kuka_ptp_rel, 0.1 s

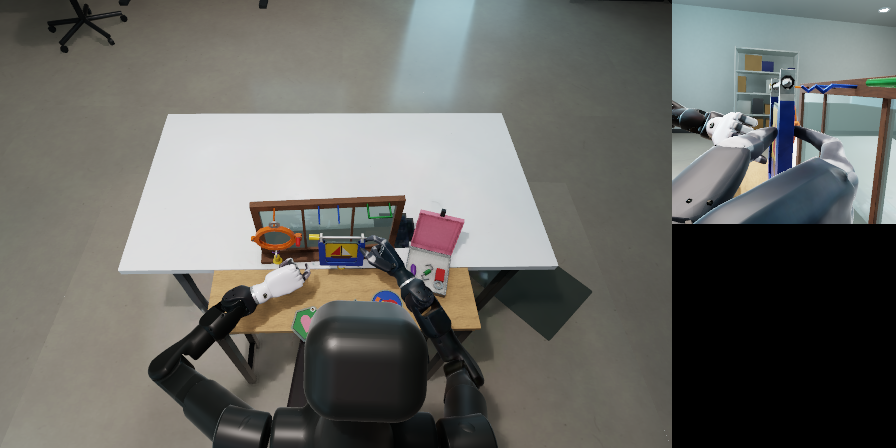R joints -33 -19 23 -1 40 14 -4, 498 -22 232, 10 95 28, 99 -12 4, 13, tips 1 94 166, 1 132 180, -12 97 120, -32 101 120, -51 103 118. L joints -33 50 -41 -3 96 -4 30, 482 156 126, 89 -20 -40, -4 -93 36, 29, tips -13 109 156, -14 161 161, 5 116 106, 20 117 104, 41 119 104. Camera -81 41 1200, 56 1 -83, 3 -100 1

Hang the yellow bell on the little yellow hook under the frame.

R: PTP_REL {A1 -1.53, A2 1.38, A3 0.80, A4 1.40, A5 -0.16, A6 0.69, A7 -0.69}
R: GRIP(0.0)
L: PTP_REL {A1 0.05, A2 0.91, A3 -0.51, A4 1.21, A5 2.79, A6 0.76, A7 1.05}
L: GRIP(35.5)
